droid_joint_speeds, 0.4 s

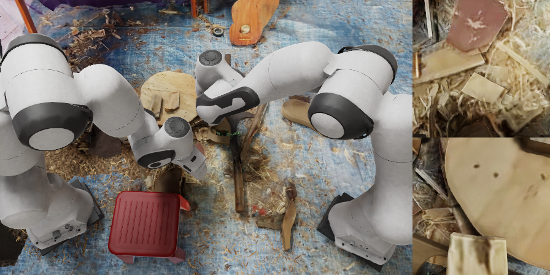R joints 0 34 -4 -111 3 146 -10, 382 28 127, 2 2 -100, 96 27 2, 35. L joints -17 18 3 -154 -2 170 15, 167 112 83, 0 2 -100, -57 -82 -2, 71. Camera -234 14 1115, 45 1 -90, 5 -100 1

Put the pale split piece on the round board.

[0.00, 0.11, -0.01, 0.23, 0.00, -0.11, 0.04, 0.62, -0.01, 0.00, 0.00, 0.00, -0.02, 0.00, 0.01, 0.06]
